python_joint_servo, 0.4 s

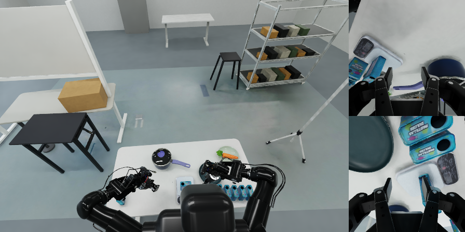R joints 93 -35 -20 99 -86 44 4, 338 -139 152, 12 25 -96, -89 46 1, 54. L joints -89 65 27 -108 86 -27 -8, 324 220 173, 25 -43 -87, 70 70 -14, 56. Camera -77 63 1296, 69 0 -73, -3 -100 -3
right.servo_j([1.631, -0.612, -0.350, 1.721, -1.503, 0.769, 0.065])
right.gripper.move(0.054)
left.servo_j([-1.561, 1.127, 0.464, -1.888, 1.493, -0.470, -0.142])
left.gripper.move(0.056)

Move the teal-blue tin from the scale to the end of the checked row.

right.servo_j([1.747, -0.186, -0.373, 1.437, -1.686, 0.701, 0.405])
right.gripper.move(0.056)
left.servo_j([-1.434, 1.483, 0.522, -1.813, 1.419, -0.306, -0.274])
